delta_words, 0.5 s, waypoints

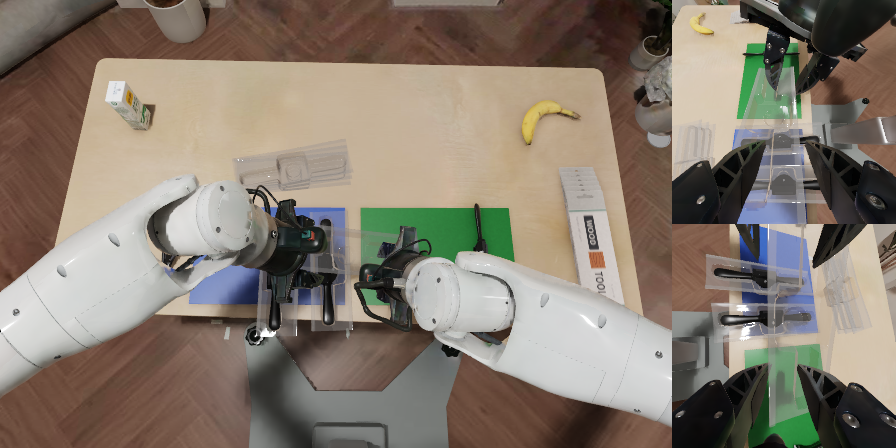R 70 716 141, -30 90 32, 11 -30 95, 31. L -41 667 143, 46 89 0, -2 1 -100, 46. Camera 854, -1 96 29, 100 1 0

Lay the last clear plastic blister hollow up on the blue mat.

R right 0 tipaway 0 close 4 L left 2 down 1 tipaway 0 close 17
